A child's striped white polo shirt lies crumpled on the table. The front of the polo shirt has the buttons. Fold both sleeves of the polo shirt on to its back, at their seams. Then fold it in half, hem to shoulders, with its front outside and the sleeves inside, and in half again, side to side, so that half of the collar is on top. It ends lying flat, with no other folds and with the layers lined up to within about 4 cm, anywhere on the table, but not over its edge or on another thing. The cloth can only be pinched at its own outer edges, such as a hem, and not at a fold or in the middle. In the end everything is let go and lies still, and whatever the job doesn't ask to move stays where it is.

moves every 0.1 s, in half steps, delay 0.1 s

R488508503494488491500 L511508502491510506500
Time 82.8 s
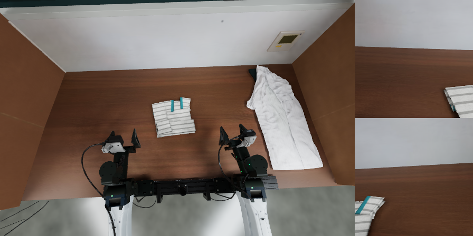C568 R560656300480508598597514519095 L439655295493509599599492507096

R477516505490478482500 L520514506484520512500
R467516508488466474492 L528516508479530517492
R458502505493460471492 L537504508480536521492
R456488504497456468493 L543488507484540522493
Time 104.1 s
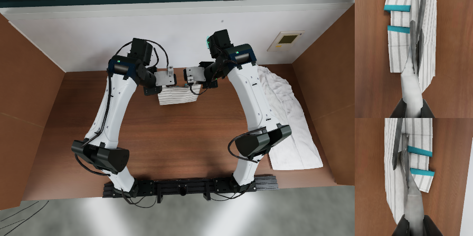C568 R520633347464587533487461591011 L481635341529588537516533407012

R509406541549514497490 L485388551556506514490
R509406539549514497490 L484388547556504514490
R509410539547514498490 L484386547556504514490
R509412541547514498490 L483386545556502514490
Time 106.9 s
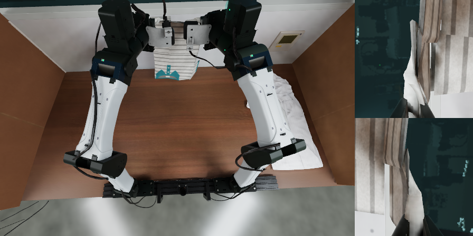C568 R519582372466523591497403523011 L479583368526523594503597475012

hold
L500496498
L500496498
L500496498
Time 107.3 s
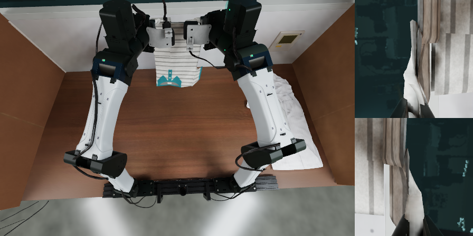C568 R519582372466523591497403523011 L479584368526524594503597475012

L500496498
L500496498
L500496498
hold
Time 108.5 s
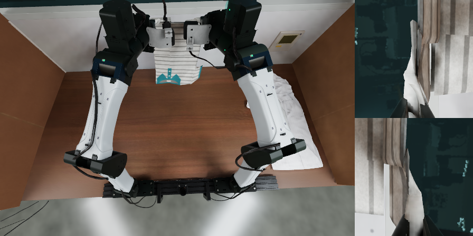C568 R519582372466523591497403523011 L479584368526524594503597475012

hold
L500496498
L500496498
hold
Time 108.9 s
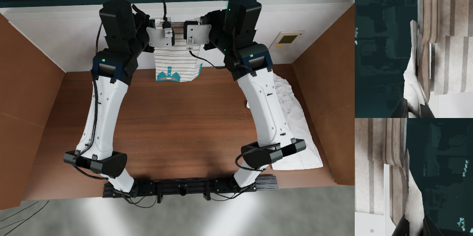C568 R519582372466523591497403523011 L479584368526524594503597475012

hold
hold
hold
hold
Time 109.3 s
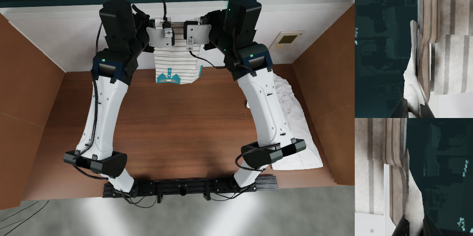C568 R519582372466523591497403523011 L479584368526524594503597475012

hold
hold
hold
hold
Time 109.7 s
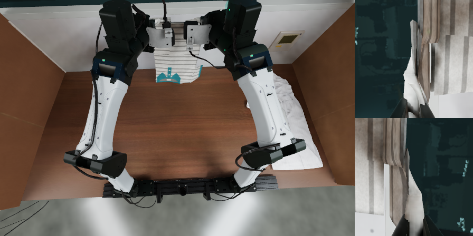C568 R519582372466523591497403523011 L479584368526524594503597475012

hold
hold
hold
hold
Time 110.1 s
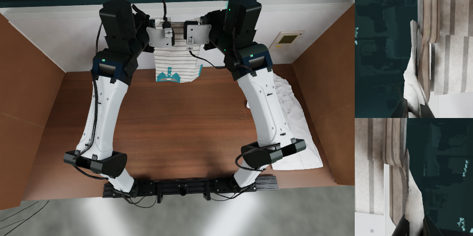C568 R519582372466523591497403523011 L479583368526523594503597475012

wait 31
R502514481490500500490 L500516484488500501490
R504528462477500499490 L503532467477500499490
R506534445469500501490 L503540452471500498490
R505520433472500504490 L508538445470500496490
R503508421475500506490 L512540434468500495490
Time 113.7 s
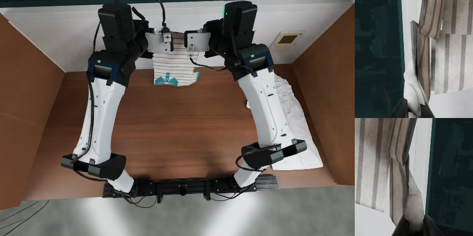C568 R520592368467538586493408538011 L478589363525536590503593462012

R505508413473502506490 L513544429466500495490
R502506438481502506490 L517536449477502497490
R503514440481504506490 L519540449477502497490
R503530432474504504490 L519558438469502499490
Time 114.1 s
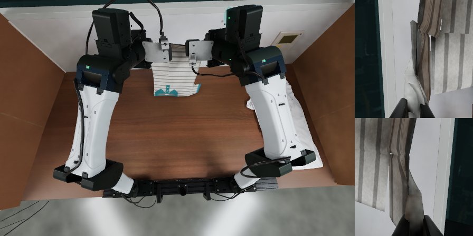C568 R521593356467549581494414550011 L477591352525547585506587450012

R501536434474502502490 L520564444467502499490
R501532432474502504490 L522560442469502499490
R504540425470504503490 L520566436465502500490
R501540434474504502490 L520564442467502501490
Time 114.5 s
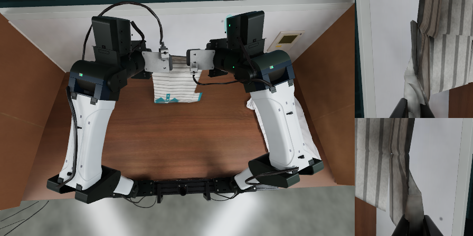C568 R522597346467560573493421561011 L477595341525558578507579439012

R501538432474504504490 L519562440469502501490
R504546425472504502490 L520568434467502499490
R503544432474504502490 L519568438469502501490
R503546432476504501490 L519570438471502500490
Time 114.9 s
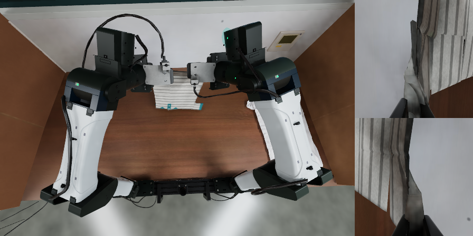C568 R522603333468570564493431572011 L478601329526568569508569428012

R504556427476504501490 L518578434471504500490
R504562425476504501490 L517582431471504500490
R504564425480504501490 L517584431474502502490
R504566425482504500490 L519588428474504502490
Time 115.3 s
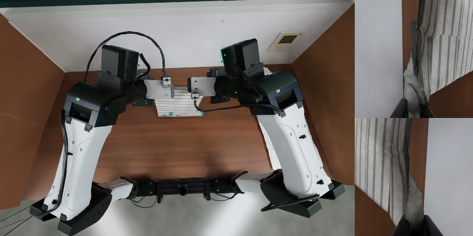C568 R523610322468576557493439579011 L479608318527574562508562422012

R504568427482504500490 L517590431476502501490
R504548454488504501490 L513570456482502502490
R504550454488506501490 L513570456482502502490
R504560446488506501490 L515578449482502504490
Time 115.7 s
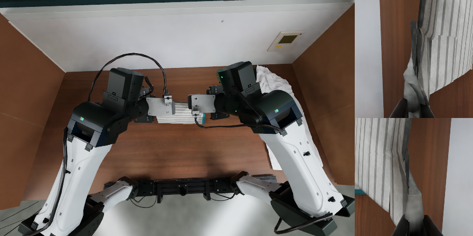C568 R523617313468579552493443582011 L480615309527577557509557418012

R505570433484504500490 L516590435479502505490
R506550454490506500490 L513568456482502504490
R506550456490506500490 L511568457482500504490
R507560447487506499490 L511578448480502504490
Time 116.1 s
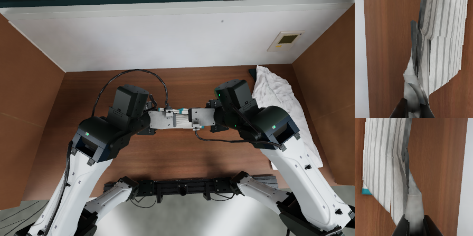C568 R523624304467581548493447585011 L480622301528580553509553416012

R508572435483506498490 L512592434479502505490
R508574435483506498490 L511592432478502503490
R508576437483508498490 L512592434478500503490
R509580439483508498490 L510594436477500505490
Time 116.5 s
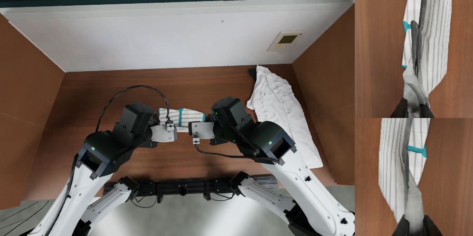C568 R524634292468585541492454588011 L481632289529583547508547412012

R507586447483508498490 L508602445477500505490
R509592457483508498490 L506610454477500505490
R508598461481508496490 L506614456475500506490
R509602465481506496490 L505618460473502506490
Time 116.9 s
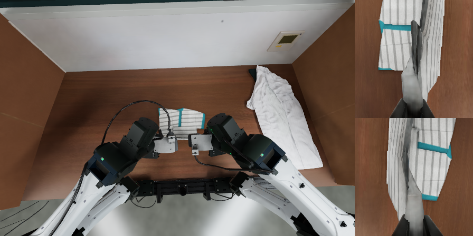C568 R524644285468587536492459591011 L482643283529586542510541409012

R506602470479504497490 L506618462473504506490
R507604470479504497490 L506620462470504505490
R504576474481502498490 L507590466476506503490
R504576472482502500490 L507590466476506503490
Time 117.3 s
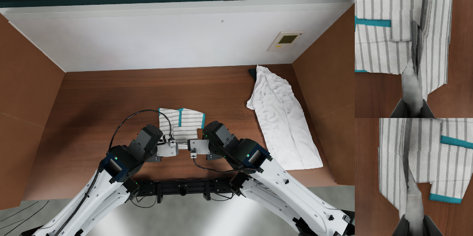C568 R525658282471591531493466594011 L482657280528589536511534407012

R502584473482502500490 L507598466476506503490
R507598468477502499490 L503612458472506504490
R507578470479502499490 L499594461473506506490
R506570472479502499490 L500584463475506506490
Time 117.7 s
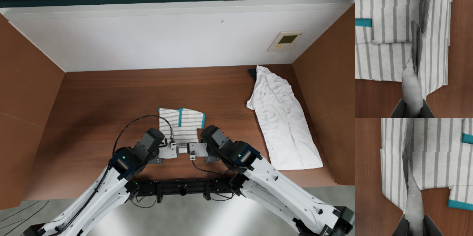C568 R525668280470592526493471595011 L483667278529590531511529405012

R504566474481502498490 L500580465477506505490
R508568473481504496490 L499582461475506506490
R509562475483504496490 L497578460475506506490
R509554477483504498490 L498570464477506505490
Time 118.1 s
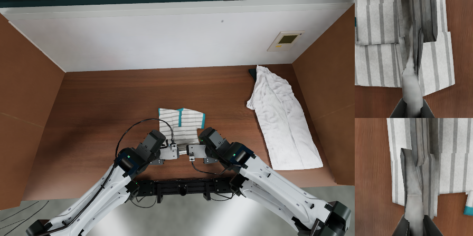C568 R525675278470593522493475597011 L483673277530591528511526404012

R509548477485502497490 L496564466479506505490
R509546477485502497490 L496560466479506507490
R510544479485502497490 L494560466479506507490
R510544479485502497490 L495558468479504507490
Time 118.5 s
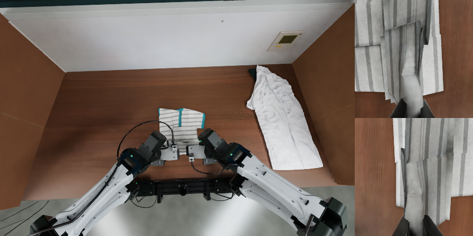C568 R525679277470593520493477597011 L484677276531592525510523403012

R510544479487504497490 L492558467481504506490
R510538479487502499490 L492552467481504506490
R512532479489502496490 L491546467483506506490
R510528481489502498490 L493542471483506506490
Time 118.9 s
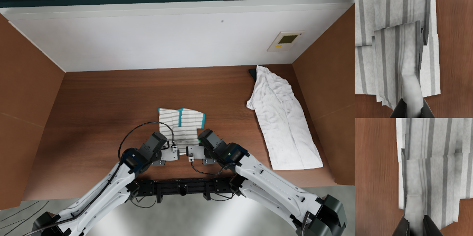C568 R525681277470594518493479598011 L484680275530592523510521403012

R511528483489502498490 L491542471483506506490
R510528481489502498490 L491540471483506506490
R511526483489502496490 L492540473485504507490
R507520486491502498490 L493530477489504505490
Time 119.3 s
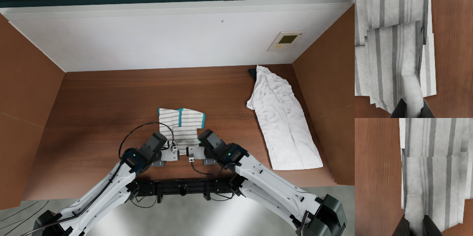C568 R525683276470594517493481598011 L483682274530593520510518402012

R505512493 L497518486493504504490
R503506495 L500508492
L501504496
hold
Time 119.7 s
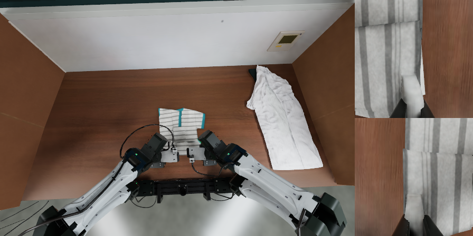C568 R526685275471595514494484598011 L483685272528595516509514401012

hold
R500510500 L500510500
R500518500 L498518500
R502522500 L498522498
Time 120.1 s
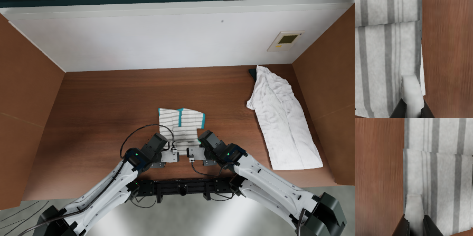C568 R526685275470594514494483598011 L483685272529595516508514401012

R502520498 L500520498
R502518500 L500518498
R502518500 L500518500
R502518500 L500518498
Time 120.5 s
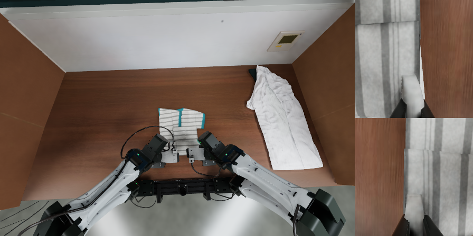C568 R526689275471595514494483598011 L483689271528595516508514401012

R502514498 L500514500
R502508498500500498539 L498508498500500500540
R502502500500500498539 L500504500500500500540
R500500500502500500526 L500502500502500500525
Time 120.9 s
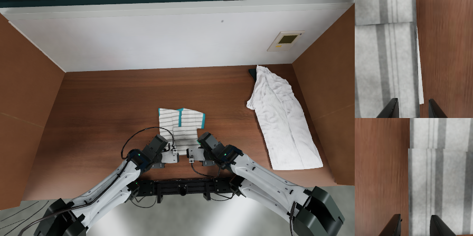C568 R526691275471595514494484599049 L483691271528595515508514401050

hold
hold
hold
hold
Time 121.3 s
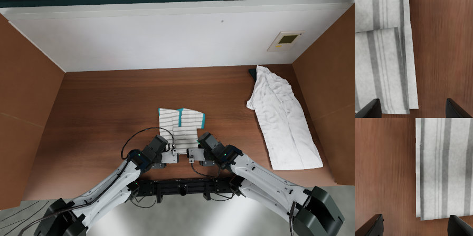C568 R526691275471595514495484599049 L483691271528595515508514401051

hold
hold
hold
hold
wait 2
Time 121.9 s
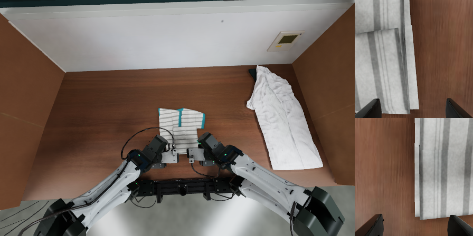C568 R526691275471595514495484599049 L483691271529595516508514401051

hold
hold
R502466508 L484458504
R504432518 L471418507
R488410548500500500500 L460388523503494495500
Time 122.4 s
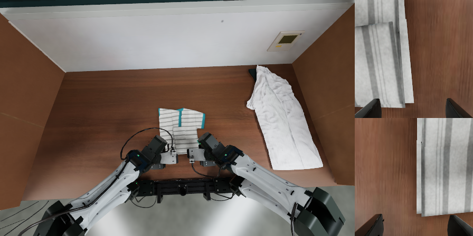C568 R528690274473596513495486599049 L480690269526596513508511401051

R467404581505502503500 L463376543508490490500
R460442587500502498500 L457410538504488489500
R459480583497502495500 L461440536502486489500
R462498578494504493500 L462462529500486490500
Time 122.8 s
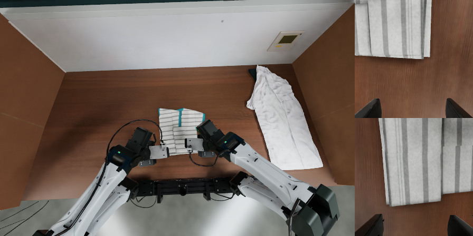C568 R524679284475596513498486599049 L470675274525595516519511402051

R461500583496506493500 L463466527500484490500
R459498591498508492500 L462466529498484490500
R461500591498508492500 L462466529498484490500
R463504588498510490500 L460466532498484490500
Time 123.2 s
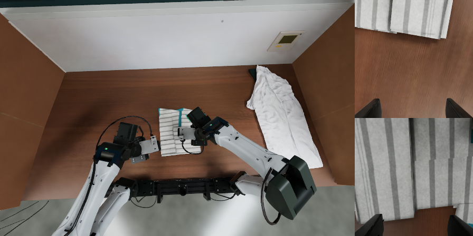C568 R517681296480598510500490599049 L462672277525595517532509406051

R465506588496512491500 L460468530498482490500
R466506586496512491500 L460468530498482492500
R467508588496512491495 L458468530498482492500
R467508590496512491495 L456470531498482490500
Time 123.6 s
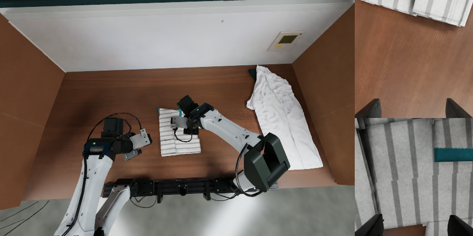C568 R510683308485599508503493600048 L454669281525595518545505411051

R467510588496514491500 L456470531498482490500
R468512587495514489500 L458470530498482490500
R468512587495514489500 L456470533498480492500
R470512585498512490500 L460472530498482492500
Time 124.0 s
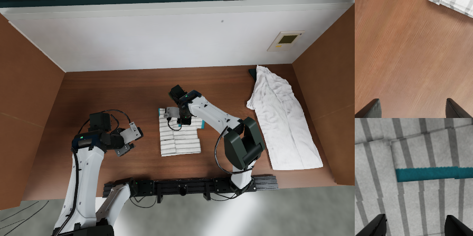C568 R504685321492600505508496600045 L445667285524595519556502417051

R482510564499510494500 L472476523498488492500
R488510554499510494500 L476478522501490494500
R491508549497508495500 L478478521501490494500
R489512552499508496500 L478478519501490494500
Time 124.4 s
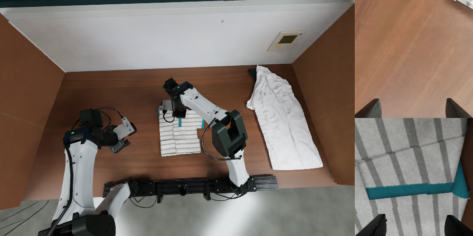C568 R500686329496600504512497599045 L439665288524595520563500423051

R493514543497508497500 L482480519501490494500
R498514535497506495500 L486482518501492494500
R497512533497506497500 L489482515501494494500
R499512531499506496500 L489484515501494494500
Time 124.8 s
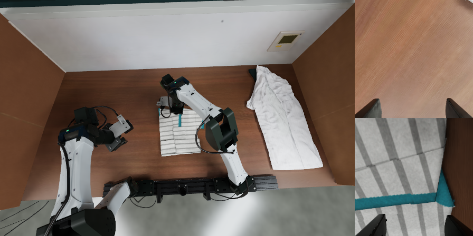C568 R497687335498600503514498599045 L436664289523595520567499426051

R500512529497506497500 L489484515501494494500
R502512528497504497500 L489484515501494494500
R502514526 L491484514501494494500
R505512521 L494484512501494494500
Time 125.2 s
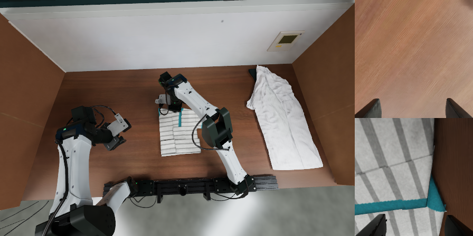C568 R496687337499600502515498599045 L434663290523595520569499427051

R507512515 L496484511501496494500
R509510512 L498486511501498494500
R509510510 L498486511501498494500
R509510510 L500488510503498493500
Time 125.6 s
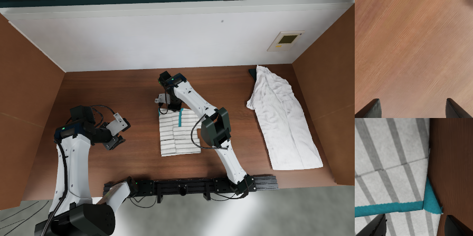C568 R495687338499600502515498599045 L434663290523595520569498428051

R509512510 L498486511503498495500
R510512508 L500490508
R507508505 L501494506
hold
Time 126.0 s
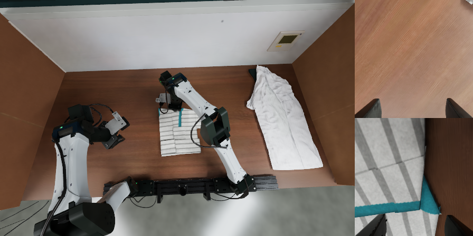C568 R496689339500600501516499599045 L434662291525595521570498428051

hold
hold
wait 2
R500520500498502498500
R502536502
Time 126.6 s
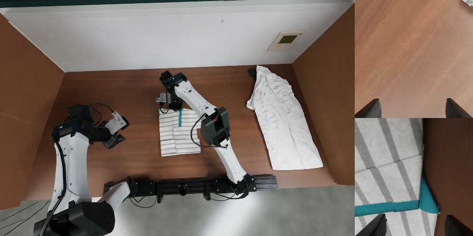C568 R497689340500600501517499599045 L434661291525594521570497428051

R505546503497504497500
R506538499497504497500
R509540496495504495500
R509540496495506495500
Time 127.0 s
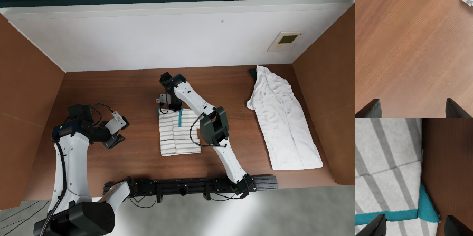C568 R496692340500600501517499599045 L434661291525594521570497428051

R509540496495506497500
R509538496495506497500
R511536495495504497500
R511536495495504497500
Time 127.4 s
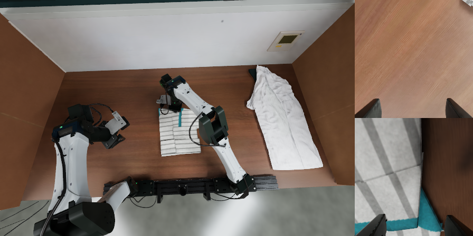C568 R497696341501600501518499598045 L434661291525594521570497428051

R511536493493504495500
R510532491493504495500
R507526494495504497500
R505512497
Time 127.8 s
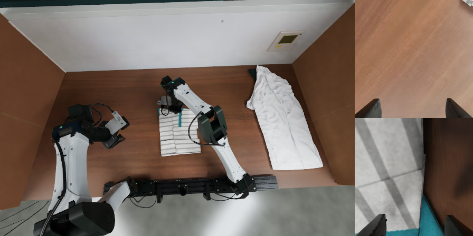C568 R497700340502600499519501598045 L434661291525594521570497428051

R503506497
R503506497
R503506497
R503506497
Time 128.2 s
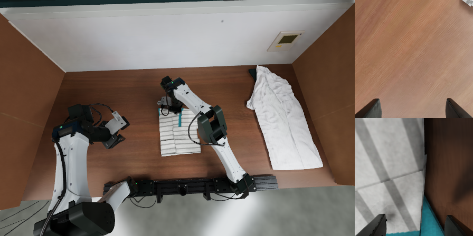C568 R497700340502600498519501598045 L434661291525594521570497428051

R503506497
R503506497
R502504500
hold
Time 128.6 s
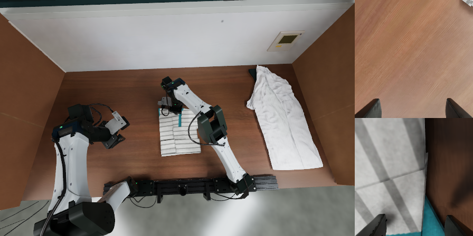C568 R498701340503600498520502598045 L434661291525594521570497428051

hold
R500498500500500500460
R500498500500500500460
R500498500500500500478
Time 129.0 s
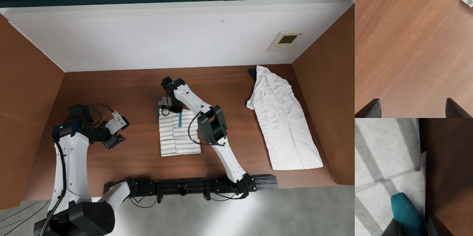C568 R498701340503600498520502598017 L434661291525594521570497428050

R498498500500500502487
R498498498500500502487
R498498498500498502487
hold
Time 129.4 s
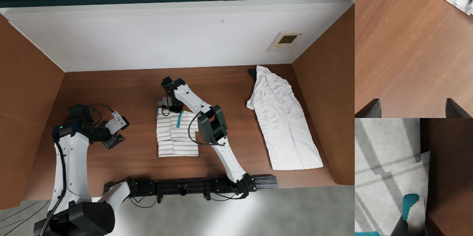C568 R499702340504600498520501598013 L434661291525594521570497428050

hold
R498496498
R498496498
R498496498
